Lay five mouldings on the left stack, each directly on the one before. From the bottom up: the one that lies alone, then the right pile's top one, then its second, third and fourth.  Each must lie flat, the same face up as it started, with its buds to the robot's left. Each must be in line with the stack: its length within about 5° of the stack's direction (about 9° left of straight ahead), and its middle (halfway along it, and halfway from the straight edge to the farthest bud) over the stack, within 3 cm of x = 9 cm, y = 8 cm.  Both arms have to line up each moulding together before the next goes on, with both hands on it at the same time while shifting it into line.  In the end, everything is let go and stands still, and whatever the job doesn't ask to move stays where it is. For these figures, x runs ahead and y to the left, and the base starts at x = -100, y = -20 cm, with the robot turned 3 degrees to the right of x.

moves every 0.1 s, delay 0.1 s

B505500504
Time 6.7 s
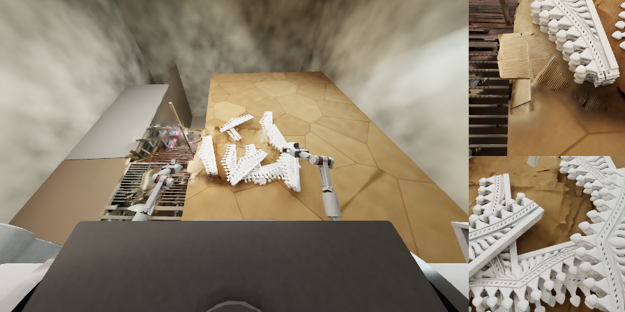C553 R599685407499565576600498502078e607648260 L400703383497570571600502503079e397650237 E500554

R499496502 B510501511
R499496502 L502499500 B515501516
R500497502 B518501518
R500498501 B519502520
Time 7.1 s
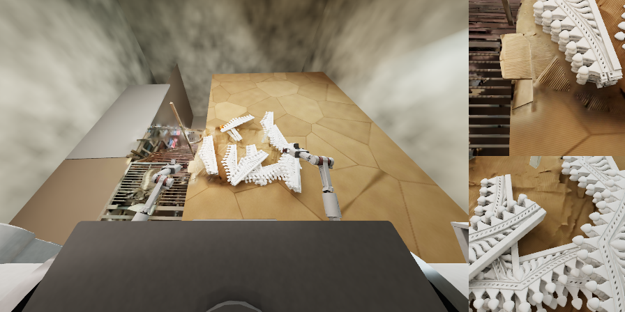C553 R599685407499565576600498502078e607648259 L400703383497570571600502503079e397650237 E500554

B519502520
B519502520
B519502520
B519502520
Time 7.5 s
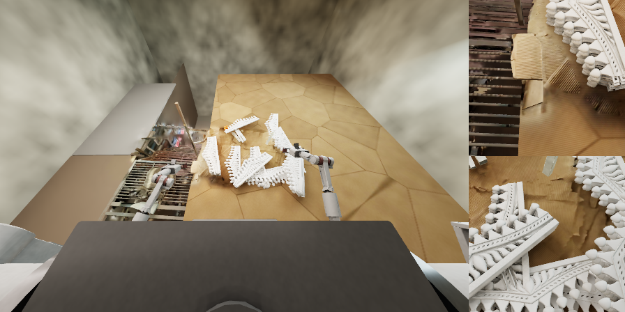C553 R599685407499565576600498502078e607648260 L400703383497570571600502503079e397650237 E500554

B519503521
B519503521
B518503521
B518502521
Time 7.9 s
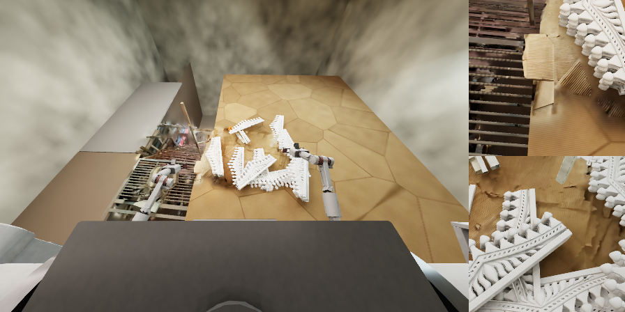C553 R599685407499565576600498502078e607648260 L400703383497570571600502503079e397650237 E500554

B518502521
B519502521
B519502520
B519502520
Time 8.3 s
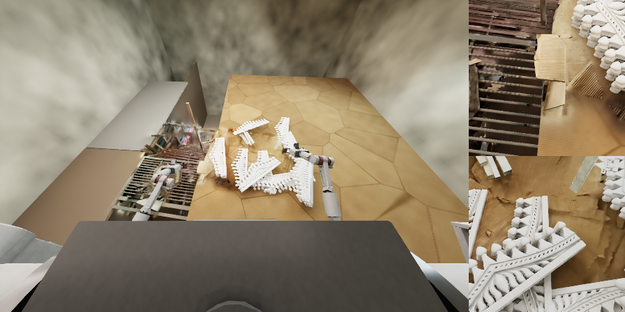C553 R599685407499565576600498502078e607648260 L400703383497570571600502503079e397650237 E500554

B519502520
B519502521
B519502521
B519502521
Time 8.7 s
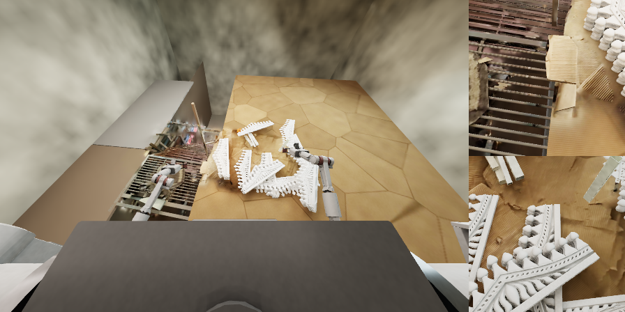C553 R599685407499565576600498502078e607648260 L400703383497570571600502503079e397650237 E500554

B519502521
B519502521
B519503521
B519503520
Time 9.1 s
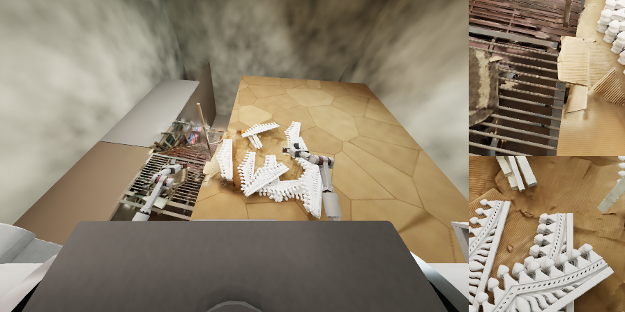C553 R599685407499565576600498502078e607648260 L400703383497570571600502503079e397650237 E500554

B519503520
B519502520
B519502521
B519502521
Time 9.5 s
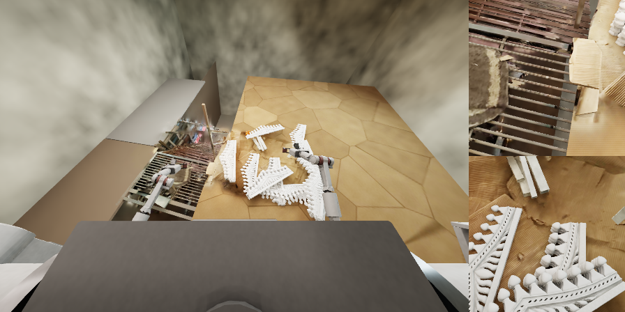C553 R599685407499565576600498502078e607648260 L400703383497570571600502503079e397650237 E500554

B519502521
B519502521
B519502521
B519502521
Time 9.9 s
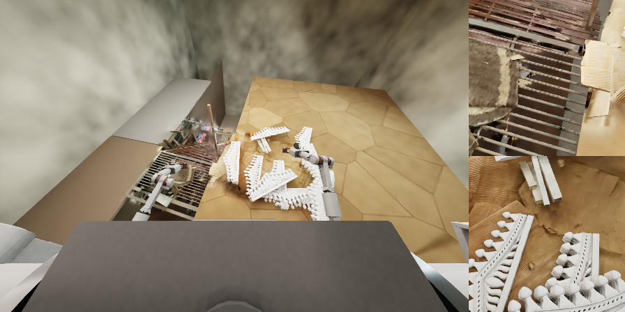C553 R599685407499565576600498502078e607648260 L400703383497570571600502503079e397650237 E500554

B519502520
B519502520
B519502520
B519502521
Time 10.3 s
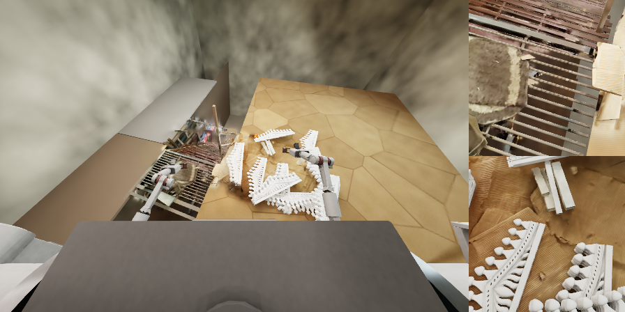C553 R599685407499565576600498502078e607648260 L400703383497570571600502503079e397650237 E500554

B519502521
B519502521
B519502521
B519502521
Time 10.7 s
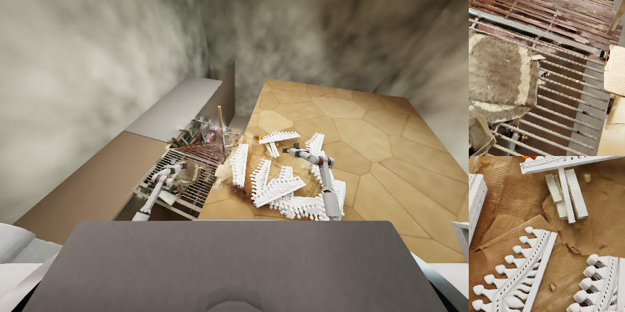C553 R599685407499565576600498502078e607648260 L400703383497570571600502503079e397650237 E500554

B519502520
B519502521
B519502520
B519502520
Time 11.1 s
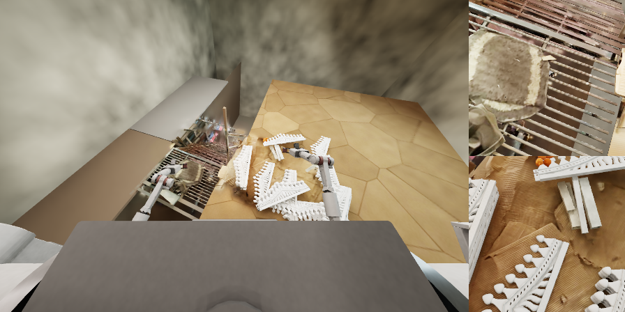C553 R599685407499565576600498502078e607648260 L400703383497570571600502503079e397650237 E500554

B519502521
B519502521
B519502521
B519502521
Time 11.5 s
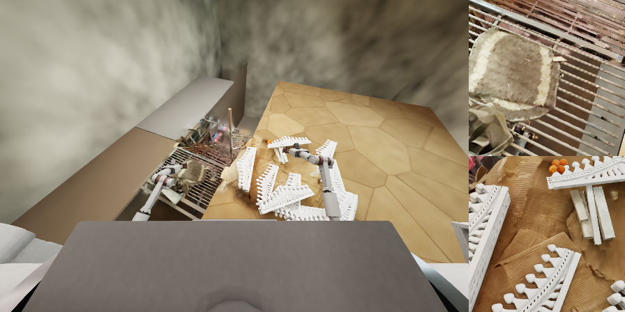C553 R599685407499565576600498502078e607648260 L400703383497570571600502503079e397650237 E500554

B519502520
B519502520
B519502521
B519502521
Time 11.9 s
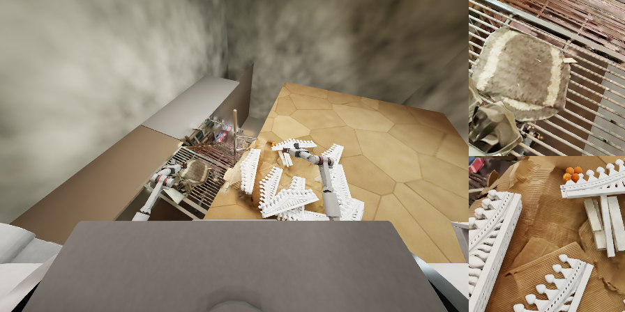C553 R599685407499565576600498502078e607648260 L400703383497570571600502503079e397650237 E500554

B519502521
B519500518
B518498516
B518495513
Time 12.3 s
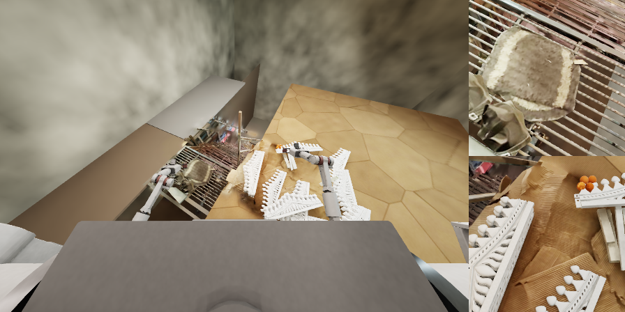C553 R599685407499565576600498502078e607648259 L400703383497570571600502503079e397650237 E500554

B517494512
B517493512
B517493511
B517493511
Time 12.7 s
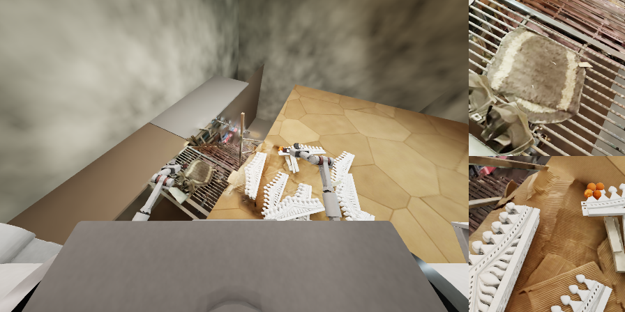C553 R599685407499565576600498502078e607648260 L400703383497570571600502503079e397650237 E500554

B518493511
B518493511
B518493512
B517493512
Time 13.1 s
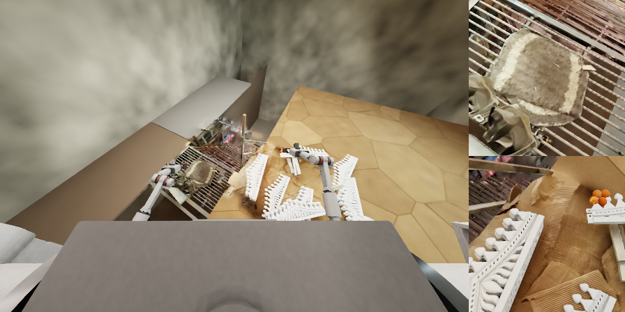C553 R599685407499565576600498502078e607648260 L400703383497570571600502503079e397650237 E500554

B517493512
B517493511
B517493511
B518493511
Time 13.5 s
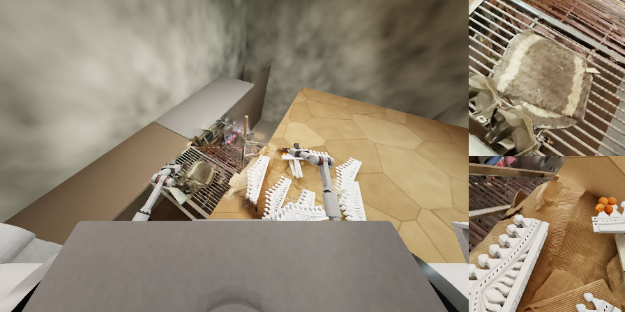C553 R599685407499565576600498502078e607648260 L400703383497570571600502503079e397650237 E500554

B518493511
B518493511
B517493511
B517493511
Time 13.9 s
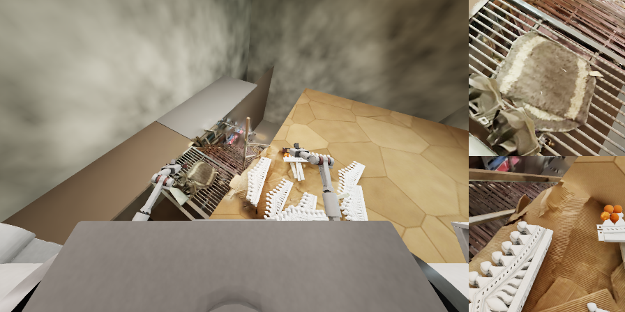C553 R599685407499565576600498502078e607648260 L400703383497570571600502503079e397650237 E500554

B517494511
B517494512
B518493512
B517493511
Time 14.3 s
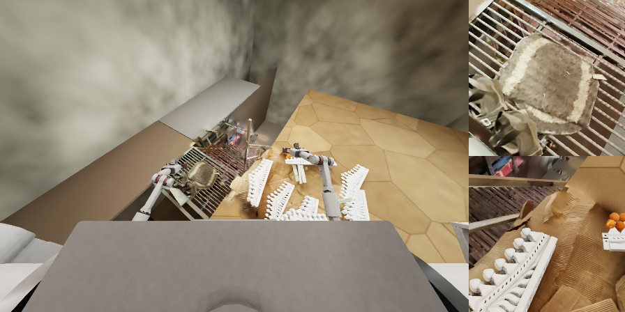C553 R599685407499565576600498502078e607648260 L400703383497570571600502503079e397650237 E500554

B518493511
B517493511
B518493511
B517493511
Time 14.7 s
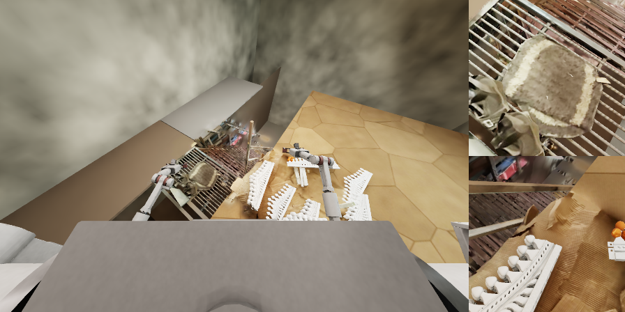C553 R599685407499565576600498502078e607648260 L400703383497570571600502503079e397650237 E500554

B518493511
B513495508
B509497505
hold
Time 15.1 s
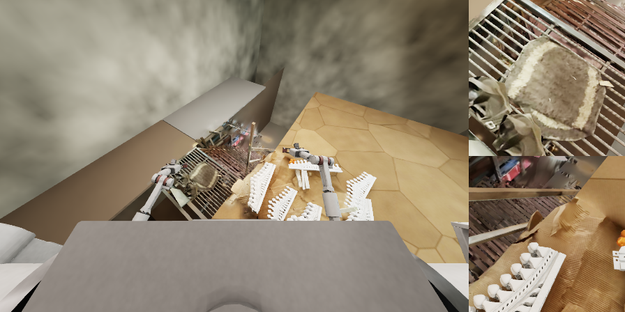C553 R599685407499565576600498502078e607648259 L400703383497570571600502503079e397650237 E500554

hold
hold
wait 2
L510499504500501498500e499500504
L537496514500504493500e496499516
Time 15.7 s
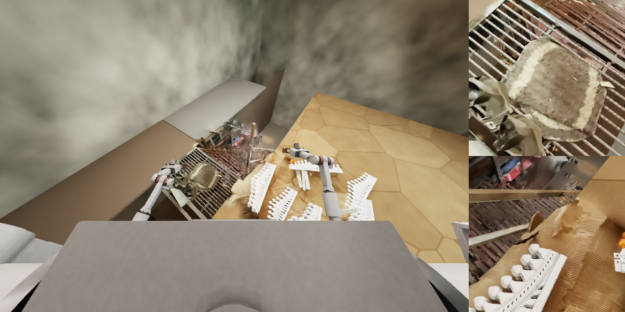C553 R599685407499565576600498502078e607648260 L402703384498570571600501502079e396650240 E500554

L570493523499508487500e492498532
L595489525497511484500e489495545
L607487519495512483500e487490554
L608489508492513484500e486486558
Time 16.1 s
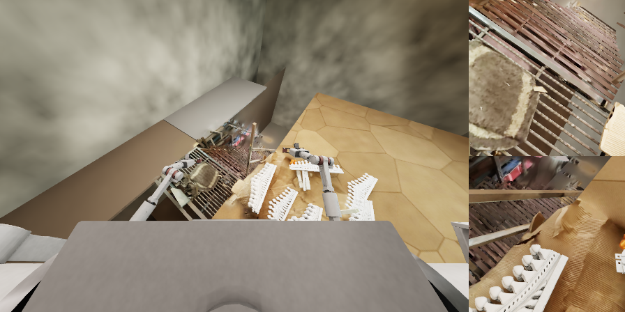C553 R599685407499565576600498502078e607648260 L441700393525570567596476489079e392647256 E500554

L599493496489513487500e487481560
L581498486487512491500e487477557
L559504481487510495500e488475551
L539507481489506498500e490477542
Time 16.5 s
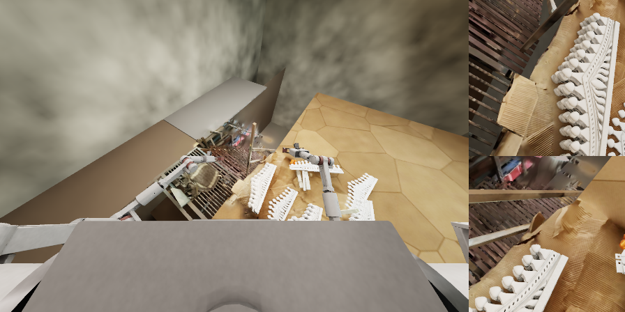C553 R599685407499565576600498502078e607648260 L478700388547575546588457480079e387640278 E500554

L522508485491504500500e493481531
L510506491495503501500e496488519
L502501498e498495507
hold
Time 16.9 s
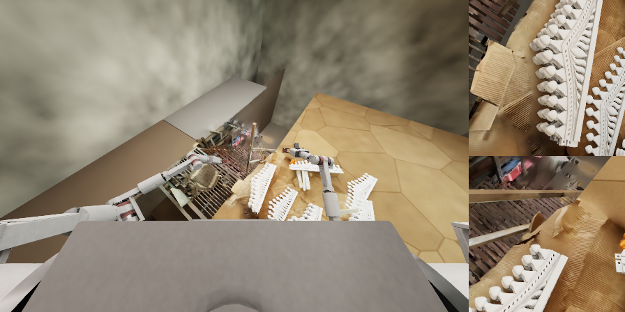C553 R599685407499565576600498502078e607648260 L484703384548579537587456481079e385634288 E500554

hold
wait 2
R498501501e502499502
R492502503499500502500e509498506
R485505504497499505500e518495512
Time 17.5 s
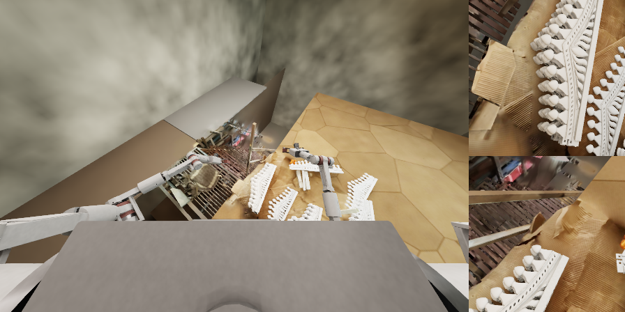C553 R597685408498565576600501502078e609647261 L484703384548579537587456481079e384634288 E500554

R483510503495499506500e527492516
R486516500493501506500e533489519
R496524496490503505500e538485521
R509532490488506504500e542481521
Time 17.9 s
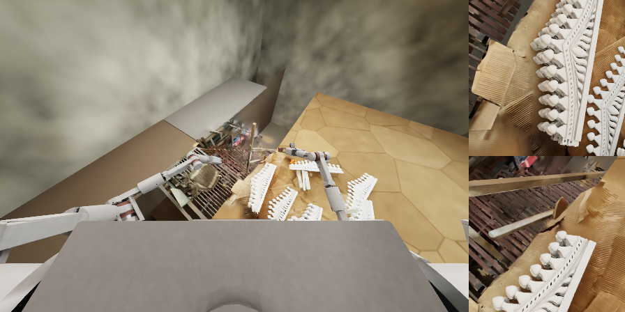C553 R591692407492573568599512499078e622642268 L484703384548579537587456481079e384634288 E500554

R527537484487509502500e545478519
R545540479486512501500e546475517
R561539474485516499500e545472515
R574536470486519497500e541472512
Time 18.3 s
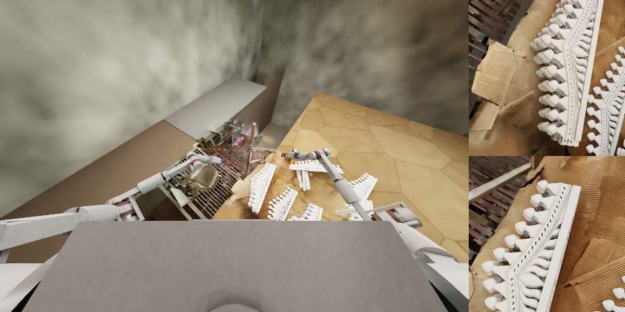C553 R607709398501586551596512476078e640633276 L484703384548579537587456481079e384634288 E500554

R579529469488520497500e538473507
R578522469490520496500e533475505
R570515473492518496500e526478503
R553509478495513497500e519484501
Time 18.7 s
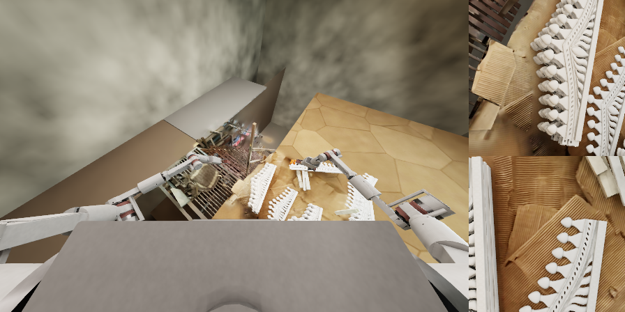C553 R639720386518592534585502447078e654623279 L484703384548579537587456481079e384634288 E500554

R532504487497507498500e512490499
R513501495e504496500
R502500500
hold
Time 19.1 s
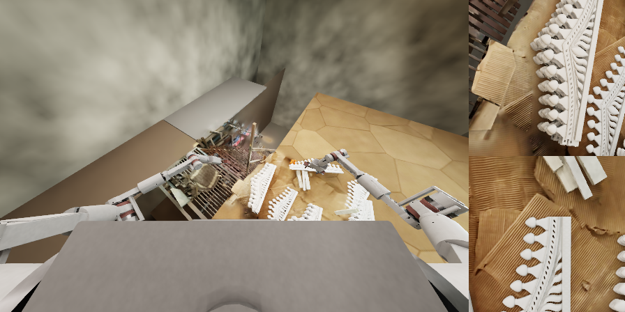C553 R648721382522593530581499442078e658620279 L484703384548579537587456481079e384634288 E500554

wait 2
R500507500e500507499 L500508500e501507500
R500514500e500514499 L500515500e501514500
R500518500e500518499 L500517500e500518501
R500518500e501518499 L500518500e500518501
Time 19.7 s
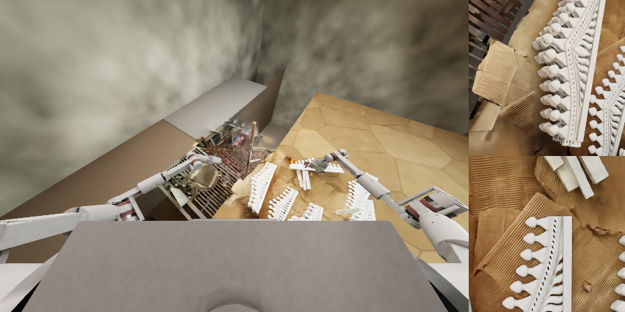C553 R647721382522593530581499442078e658619279 L484703384548579537588456481079e384633288 E500554

R500518499e501518499 L501518500e501518500
R500518500e500518499 L500518500e501518500
R500518500e500518500 L500517500e500517500
R500518500e500517499 L500517500e500517501
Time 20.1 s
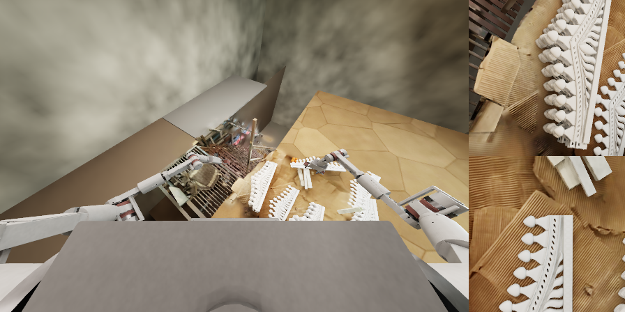C553 R648721382522593530581499442078e658620279 L484703384548579537588456481079e384634288 E500554

R500518500e500517500 L500518500e501518500
R500518500e501518499 L500518500e501518500
R500518500e500518499 L500518500e500518501
R500518500e501518499 L500518500e500517501
